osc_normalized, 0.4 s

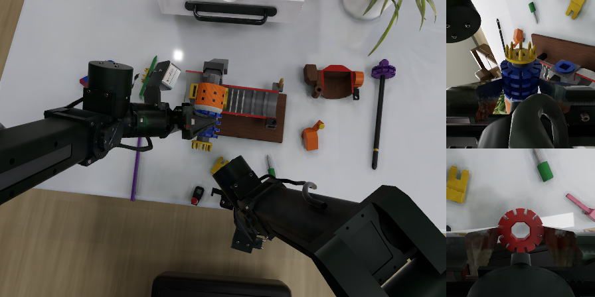R 275 -48 52, 15 -3 -99, -20 -98 0, 55. L 398 66 203, 25 -79 -56, 25 61 -75, 56. Camera 207 12 773, 24 2 -97, 7 -100 0

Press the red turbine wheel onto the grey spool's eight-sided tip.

[0.021, -0.005, 0.225, 0.238, 0.072, -0.050, 0.65, -0.005, 0.001, 0.015, 0.098, -0.168, -0.156, 0.65]
